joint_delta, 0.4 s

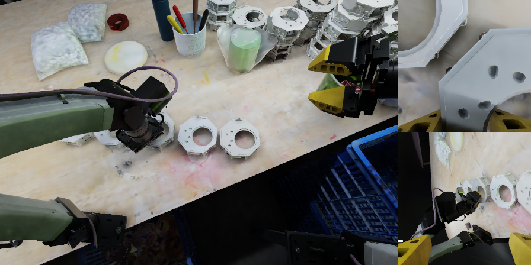R joints -3 80 72 -56 -60 33, 301 -183 270, 27 85 -45, -19 -41 -89, 69. L joints -32 94 53 -47 -12 -77, 249 198 40, 14 15 -98, 72 -69 -1, 37. Camera 56 2 554, 40 7 -91, 9 -99 -3

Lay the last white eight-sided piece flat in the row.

R500500500500500500501 L501499485515508500463
